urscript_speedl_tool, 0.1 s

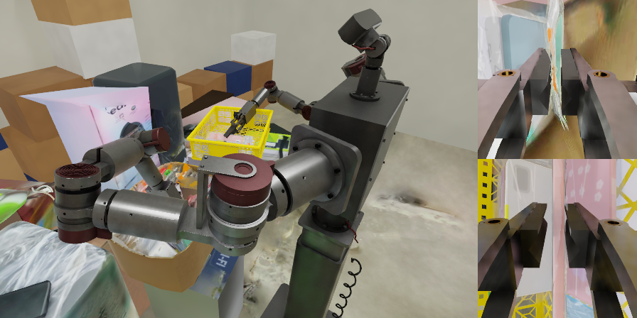R -54 642 1130, -61 47 -64, 13 85 51, 14. L -185 726 647, 30 95 4, 90 -27 -34, 7. Camera 704, 0 56 83, 100 0 0

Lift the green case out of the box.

speedl(in_tool([-0.003, 0.003, 0.002, 0.02, -0.05, -0.03]), a=5) # right
rq_move(113) # right
speedl(in_tool([-0.009, -0.008, 0.002, 0.00, 0.00, 0.00]), a=5) # left
rq_move(255) # left
